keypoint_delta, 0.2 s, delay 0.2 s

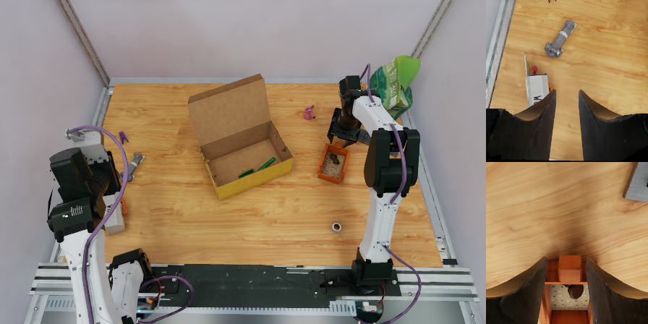R 314 920 607, 10 97 24, 93 0 -37, 45. L -347 726 384, -13 58 81, 99 -1 17, 23. Camera 956, -1 87 50, 100 1 0

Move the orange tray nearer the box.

R501507499496500499504500495 L500500500505500501496500499
